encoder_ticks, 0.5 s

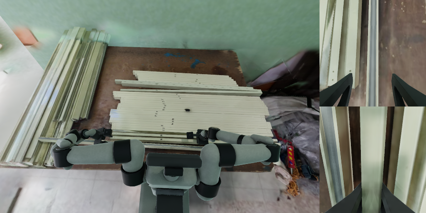R joints -56 71 -89 -120 5 33 -36, 286 -211 54, 1 15 -99, 100 0 1, 18. L joints -52 90 -85 -83 23 -41 -53, 245 381 120, 0 -59 -81, -100 0 1, 51. Camera -149 43 1185, 53 2 -85, 4 -100 0
1416,2853,1034,678,2103,2422,1640,18,1451,3074,1079,1102,2308,1578,1445,51

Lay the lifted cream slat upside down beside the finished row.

1423,2846,1040,697,2098,2410,1633,0,1451,3074,1079,1102,2307,1578,1446,51
